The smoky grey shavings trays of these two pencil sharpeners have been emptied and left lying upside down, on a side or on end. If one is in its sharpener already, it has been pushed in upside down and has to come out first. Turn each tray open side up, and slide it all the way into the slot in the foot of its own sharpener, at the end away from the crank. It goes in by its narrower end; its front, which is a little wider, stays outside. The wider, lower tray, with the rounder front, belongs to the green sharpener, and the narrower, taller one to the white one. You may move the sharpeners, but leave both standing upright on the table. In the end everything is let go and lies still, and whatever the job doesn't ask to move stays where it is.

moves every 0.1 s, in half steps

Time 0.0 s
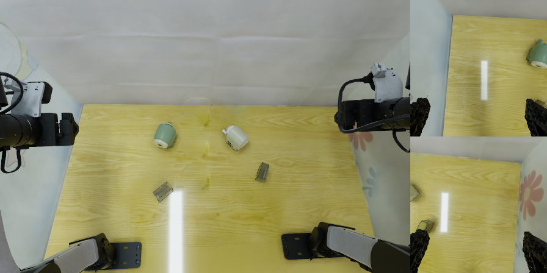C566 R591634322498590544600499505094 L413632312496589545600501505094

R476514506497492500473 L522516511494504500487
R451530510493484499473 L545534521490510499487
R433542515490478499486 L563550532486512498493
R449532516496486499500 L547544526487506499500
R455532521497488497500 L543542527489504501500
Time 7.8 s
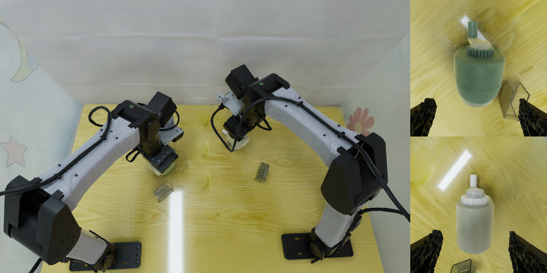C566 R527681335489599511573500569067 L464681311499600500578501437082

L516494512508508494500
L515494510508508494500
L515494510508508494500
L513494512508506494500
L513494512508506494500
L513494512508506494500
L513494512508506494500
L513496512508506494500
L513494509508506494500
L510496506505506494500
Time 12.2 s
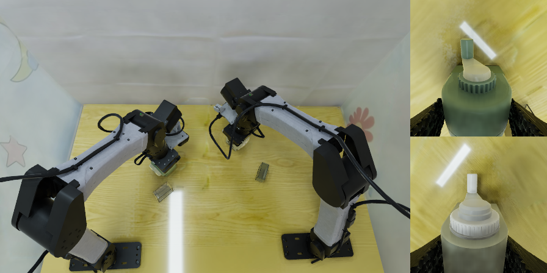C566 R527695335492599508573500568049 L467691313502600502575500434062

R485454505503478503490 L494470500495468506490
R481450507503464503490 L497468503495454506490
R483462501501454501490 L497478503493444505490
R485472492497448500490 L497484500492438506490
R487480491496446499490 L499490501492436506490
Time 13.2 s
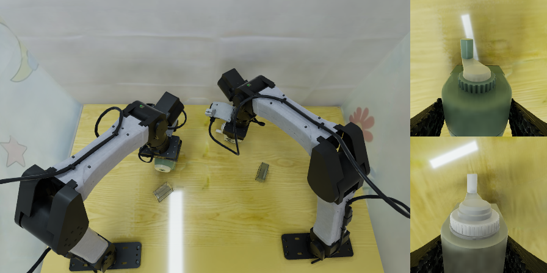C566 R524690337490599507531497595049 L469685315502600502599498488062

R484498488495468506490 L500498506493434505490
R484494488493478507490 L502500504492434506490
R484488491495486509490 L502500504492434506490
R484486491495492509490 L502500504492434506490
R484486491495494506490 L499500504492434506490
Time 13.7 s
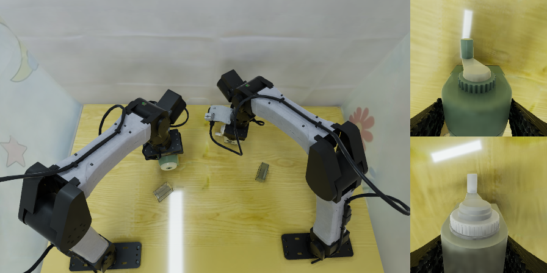C566 R523691337490599505522497597049 L470684316502600502597498523062

R485486492495496506490 L499500504492434506490
R485486492496496507490 L499500504492434506490
R485484492496496507490 L500500503492434506490
R485484492496496507490 L500500503493434505490
R485484492496496507490 L500502503493434505490
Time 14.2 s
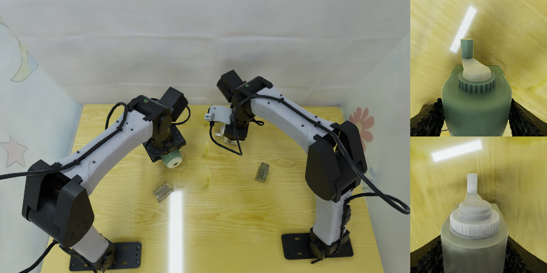C566 R523692337490599505522497597049 L471684317502600502583497556062

R485484492496496507490 L500502503492434506490
R485482492496496507490 L500502506492434506490
R487484494496496507490 L500502506492434506490
R490486494498496506490 L500504503492434506490
R494490492 L499504501492434506490
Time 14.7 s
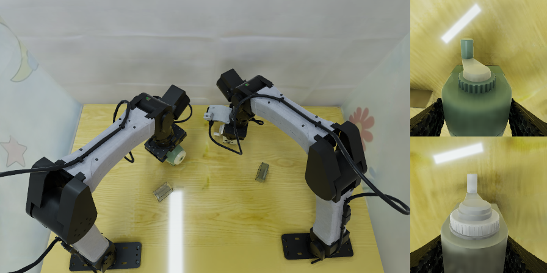C566 R522691337488599504521498598049 L473684319503600503558496581062

R495492493 L499506501492434506490
R495492493 L499508501492434506490
R495492493 L500508503492434506490
R495492493 L499514501492448506490
R495492493 L496518502492462506490
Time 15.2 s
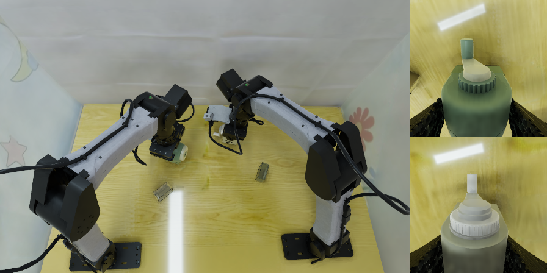C566 R522691337488599504521499598049 L474684319503600502529497596062

R497492495 L494522500492472506490
R498492496 L494526500493478507490
R499492499 L496530502495482506490
R499492501 L496530502495486506490
R499492501 L494528500495490506490
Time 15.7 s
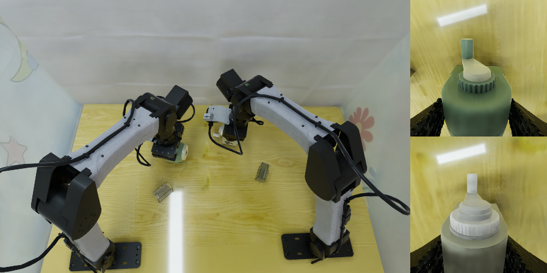C566 R521690336487599502520500598049 L474686319503600502520497598062

R499492501 L493524499493492507490
R499494501 L493522499493492507490
R499494501 L491522498493492507490
R500494503 L493520496493492507490
R500494503 L493520496495494506490
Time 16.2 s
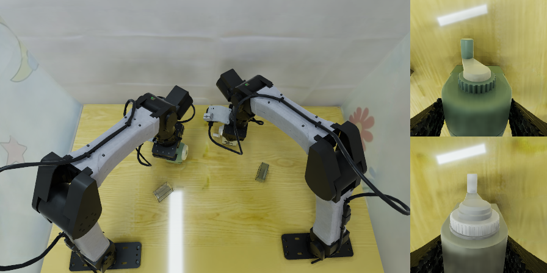C566 R521690336487599502520500598049 L474686319503600502519498598062

R500494503 L493520499495494506490
R500494503 L493520499495494506490
R500494503 L493518499495494506490
R499496501 L493518496493494507490
R500496500 L493518496493494507490
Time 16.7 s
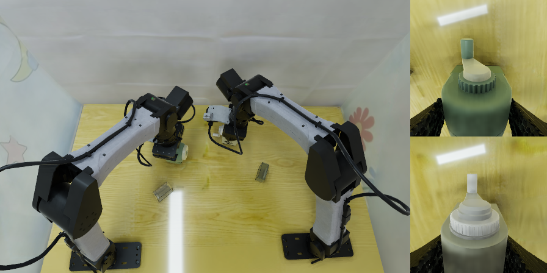C566 R521690336487599502520500598049 L474687319502600502519498598062

L493516496495494506490
L494512498495496506490
L494510498496496504490
L494510498496496504490
L494510498496496504490
L493510499496496504490
L493510499496496504490
L494510498496496504490
L494508498496496504490
L494508498496496504490
L494508498496498504490
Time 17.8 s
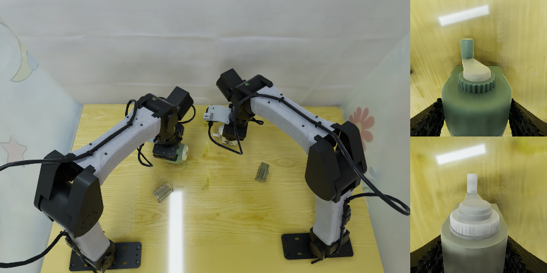C566 R521690336487599502520500598049 L474688319502600501518499598062

L494508498496498504490
L494508498496498504490
L494508498496498504490
L494508498496498504490
L494504498
L496500499
L496498499
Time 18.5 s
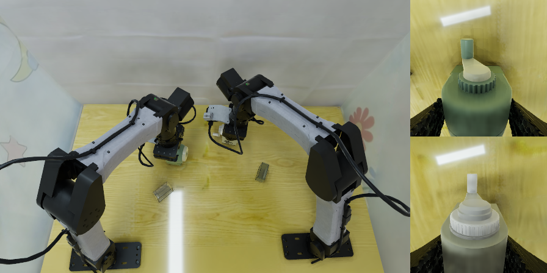C566 R521690336487599503520500598049 L474689319501600499517501599062

L496496499
L496496499
L496496499
L496496499
L496496499
L496496499
L496496499
L497496500
L499496501
L499498501
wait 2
R500510503 L497504503
R500520503 L499510501
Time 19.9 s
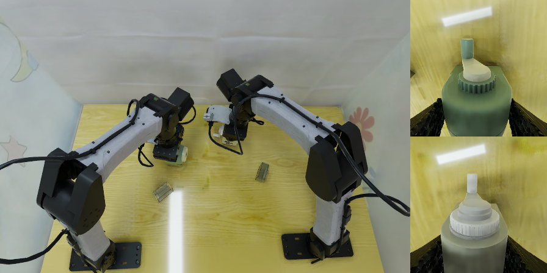C566 R522690335487599502520501598049 L474689319501600499517501599062

R500528503 L499514501
R498530506 L499518501
R492524512 L499520501
R490520515 L499522501
R490514515 L499520504
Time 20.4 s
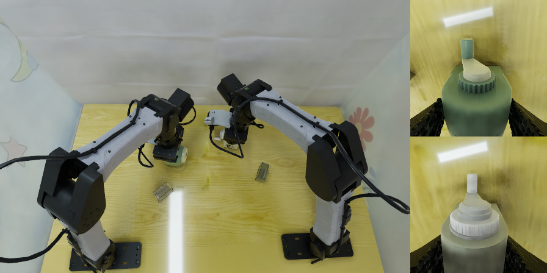C566 R522694334488599501520501598049 L474690318500600498517502599062

R492514512 L500516506
R494512510501500501519 L500514506503500500521
R495512509501500501519 L500512506504500498521
R495512509501500501517 L500512506504500498518
R495512509 L500512506
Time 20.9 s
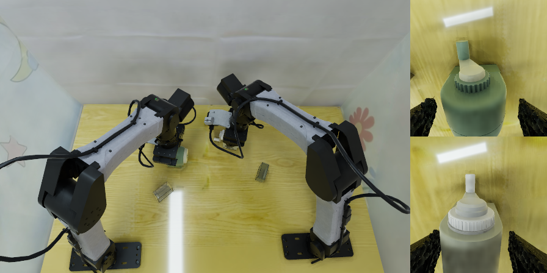C566 R522694334488599502520501598066 L474690319500600498517502599081

R495512509 L499512504
R496512507 L499512504
R496512507 L500510503
R496512507 L500508503
R499484507500500503517 L500480503503500503500
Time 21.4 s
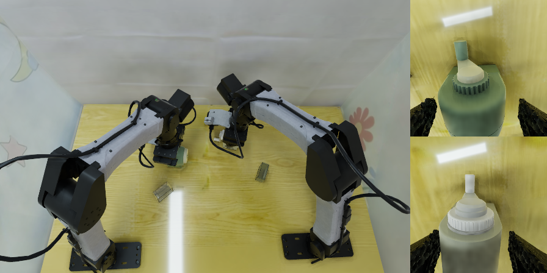C566 R522694335487599502520501598071 L474691319500600498517502599081

R503456505500500503517 L499452501503500505500
R506430505502500504508 L499424501505504510500
R510406504 L499408499504508514500
R524406476497504495500 L491426489501520517500
R540416452492508485500 L482448484498532520500
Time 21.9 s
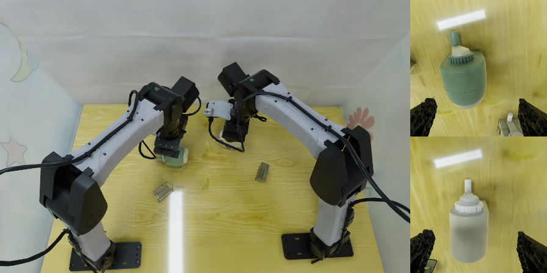C566 R521681335484599506520498598083 L476678321498600504520497598081

R545444446489508479500 L478476480494532519500
R554464436488512468500 L478482486498540517500
R557478427488516460500 L483484493500544516500
R555486432488516460500 L486484495502542513500
R564492425487518454500 L487484497505546512500
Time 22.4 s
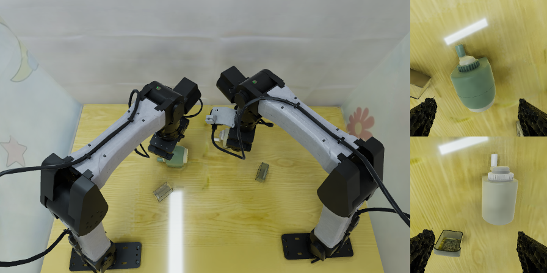C566 R526674324497600500524500597083 L473676320490599503539501592081

R573498421486520450500 L489482498505550512500
R568502429487518454500 L489482498506544511500
R570508431487516451500 L487482497508548509500
R572516431486516447500 L484480497510552509500
R569532446486514450500 L486480501513558509500
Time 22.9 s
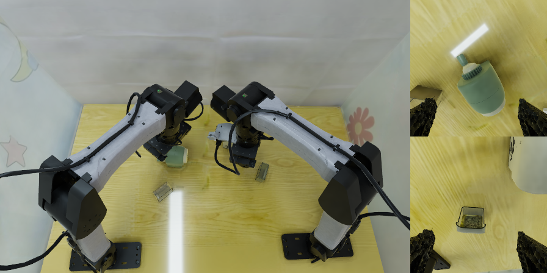C566 R533677311518598492532502595083 L471676319485599506561504579081

R563542462487510454500 L491480508516562506500
R550532483491506465500 L495484512519564506500
R539522492493504472500 L495486514519564506500
R531514495494502476500 L497484516520566504500
R528514495493502478500 L500484518521566503500
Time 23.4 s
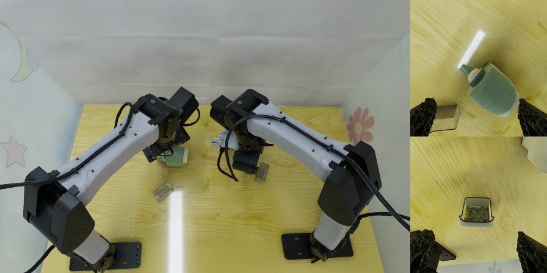C566 R537680308526596490535500594083 L469676318485598515584504554081

R527514494493500478500 L500484518523566501500
R527514494492500479500 L500484521523564501500
R527514494492500479500 L501484523524564500500
R527514494492500479500 L502484525525564498500
R527514494492500479500 L502484525524564497500
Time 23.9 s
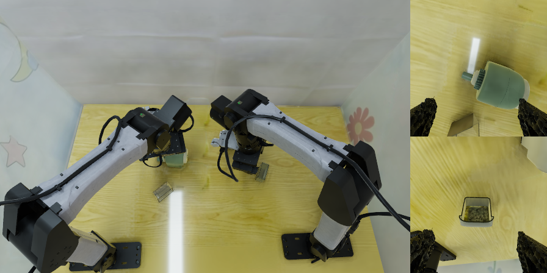C566 R537680308526596490536500593083 L467677317491596525598504520081

R527514494492500479500 L500484527525564496500
R527514494492500479500 L505484528525564493500
R525510493493500483500 L507484525524564492500
R518502495495500488500 L511482526523564489500
R512498495498500493500 L513482525525566487500
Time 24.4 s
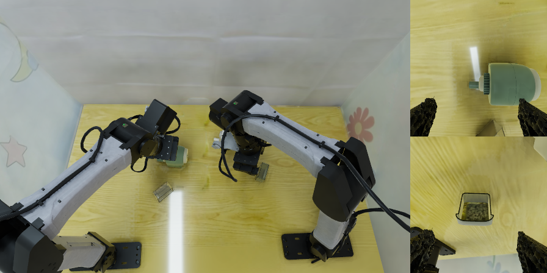C566 R539682308533594488535500594083 L464677319501595532599504487081

R510498495 L514482523523566486500
R508498497 L517482520523568486500
R507500495 L520480523525568484500
R507500495 L520480520526568483500
R507500495 L520478520524568482500
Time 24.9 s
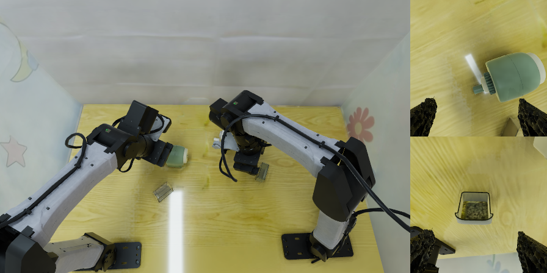C566 R540681308533594488535499594083 L463679319516593532589501454081

R507500495 L520478520526568480500
R507500495 L521476519526570480500
R507500495 L521478516526570480500
R505498497 L522478514526570477500
R503498497 L522480511526570477500
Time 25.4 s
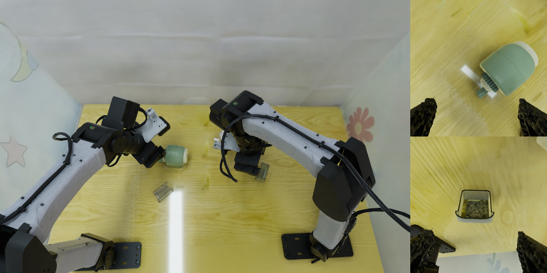C566 R540681308534593487535500594083 L462678321533590529568498427081

L520486510523570477500
L522492509520572478500
L520492507517570478500
L520484507517570475500
L519478506517570475500
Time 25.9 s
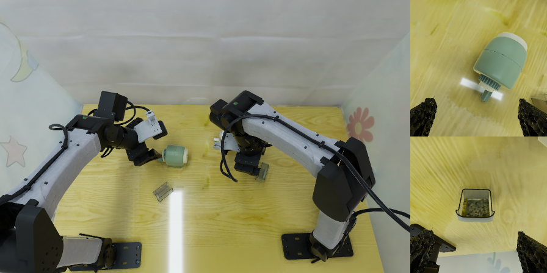C566 R540681308535593487535500594083 L462681322549585517538497408081

L517480502515568474500
L517484496513568474500
L516486491511566472500
L516488488507566471500
L516492485505564470500
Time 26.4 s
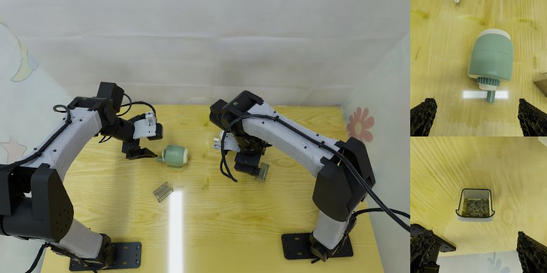C566 R540681308535593487535500594083 L462682324559580499502497400081

L522494485504548471500
L524494482503530473500
L523492483503518476500
L523494489501510477500
L523502489499506477500
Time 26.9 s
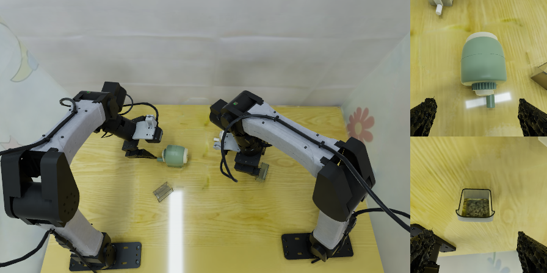C566 R540681308535593487535500594083 L464683323564576490486499401081

L526506489497506479500
L525506490499504480500
L521502495502504483500
L517498499503502484500
L516496500503502484500
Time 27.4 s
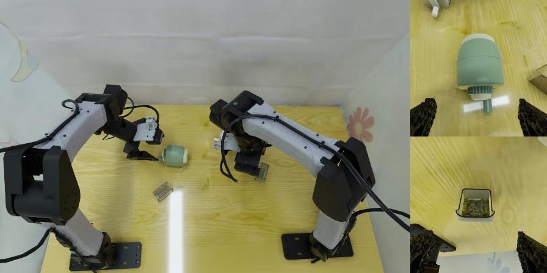C566 R540681308535593487535500594083 L465685321566574488486497401081

L515496498502502486500
L515496498502504486500
L515496498502504486500
L515496498502502486500
L515494498502502486500
L515494498502502486500
L515494498502502486500
L515496498502502486500
L515496498502502486500
L513496498501502487500
L511494499502502489500
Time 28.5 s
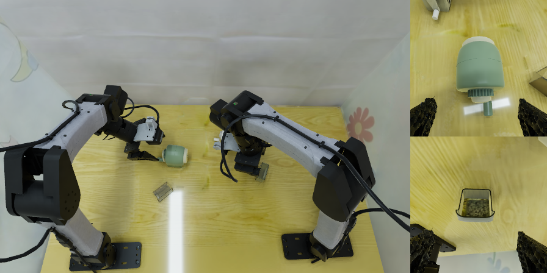C566 R540681308535593487535500594083 L466685321567573488485498401081

L511496499502502489500
L511496499501502490500
L508496499502502491500
L508496499502502491500
L508496499502502491500
L508496499502502491500
L508496499502502491500
L508498499502502491500
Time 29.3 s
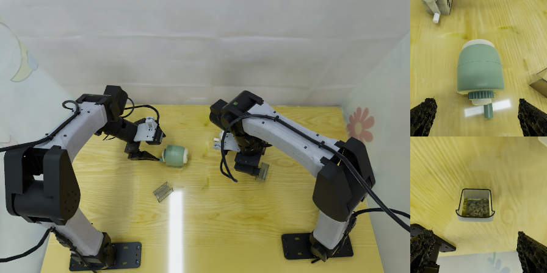C566 R540681308535593487535500594083 L466684321569572488485499401081

L506498500501502493500
L504500501
hold
hold
hold
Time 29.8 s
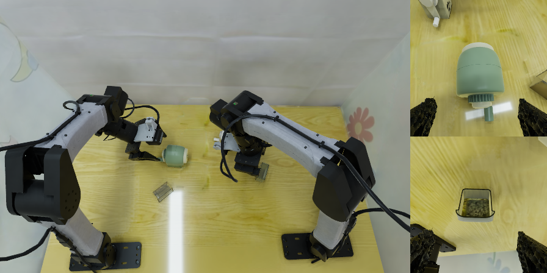C566 R540681308535593487535500594083 L467684321570570488484499401081

hold
R511524494497500492500 L518516495498496493500
R522548487495500485500 L535534488498492487500
R530564484492500479500 L543542485496490483500
R529572488493500478500 L548536494499488480500
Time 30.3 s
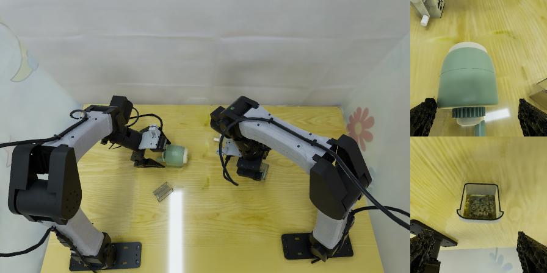C566 R544686304543589482535502593083 L471691317574566487485497401081

R517562499499500486500 L540520512505488483500
R510552504502500491500 L534514516505488486500
R505538507504500496500 L525506517504490490500
R503530508 L519504514501492493500
R502524507 L512500511500494494500
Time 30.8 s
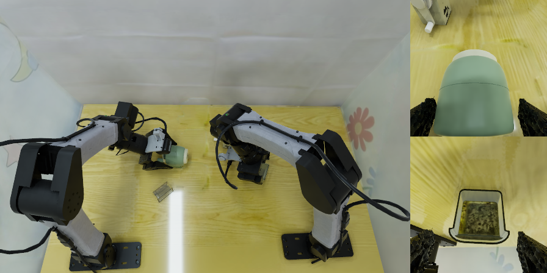C566 R546692304548586481536501593083 L475694318579561492490500401081

R502520504 L510500506
R500518506 L507500501
R502518504 L506500500
R502518504503500500460 L506500500
R502518504503500500460 L506500500
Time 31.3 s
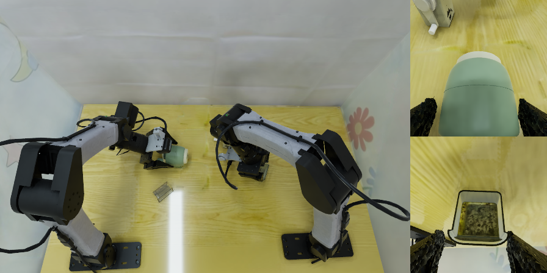C566 R546692304548586481535501594059 L476694319580560493491501400081

R502518504503500500460 L504500498
R502518504503500500460 L504500498
R502518504503500500460 L504500498
R500518503503500500460 L504500498
R500518503 L504500498
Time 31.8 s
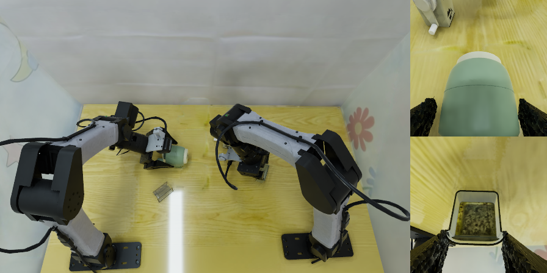C566 R547692304548585481535500594054 L476694319580560493491500400081

R500518503 L504500498
R500518503
R500518503
R496496504505502512490
R492474506508500524490
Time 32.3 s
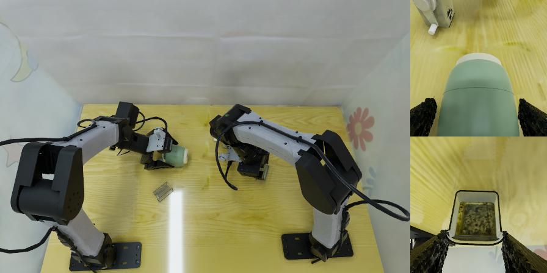C566 R547692304548586482535500594054 L476694319580559493492499400081

R478472510515500540490
R464472513520498553490
R454478515519498560490
R447486517519496563490
R442494520518496564490
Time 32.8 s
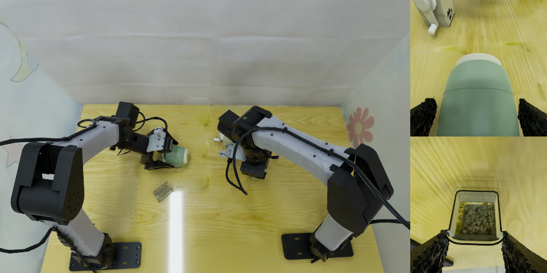C566 R543690305527596492535498594054 L476694319580559493492499400081

R436494524520496568490
R431492527521494570490
R425488530523494571490
R423486533524492572490
R420484536526492574490
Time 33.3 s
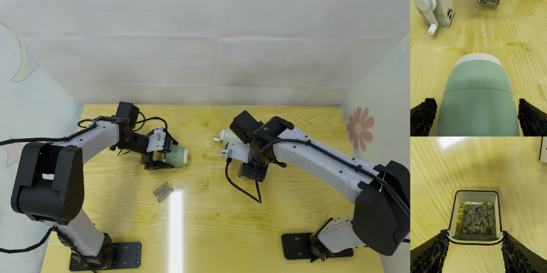C566 R537692305497600500535501594054 L476694319580559493492499400081

R419480537526492576490
R416478538527492578490
R413476541527490578490 L500500500500500500460
R412476539529490576490 L500500500500500500460
R412474539529490576490 L500500500500500500460
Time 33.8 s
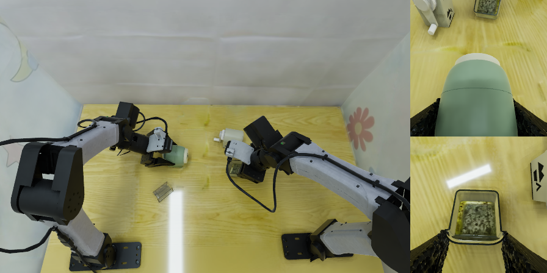C566 R529694307464593509534504594054 L476694319580559493492499400062

R413470538530490578490 L500500500500500500460
R417468536529490576490 L500500500500500500460
R420464536529492576490
R418460535527494575490
R416458538529494576490
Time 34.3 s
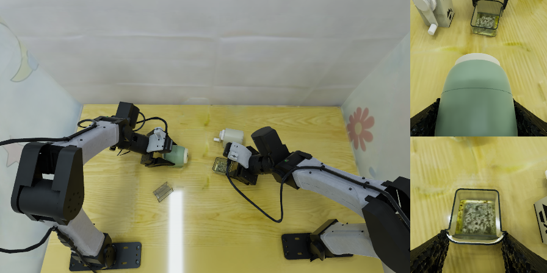C566 R519698309435574517531506595054 L476694319580559493492499400062

R412460539526494564490 L500502500
R413460538524494548490 L500504500
R423460533521494537490 L500504500
R433460524517494529490 L500506500
R443458522516496525490 L500506500
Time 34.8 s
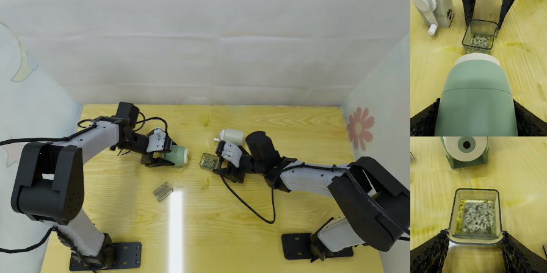C566 R509700313423560520530506595054 L476694319580559493492499400062

R449458521514496520490 L500506500
R452458524514496518490 L500506500
R456458525515498516490 L500506500
R459458525515498516490 L499506501
R466458523514498515490 L499506501
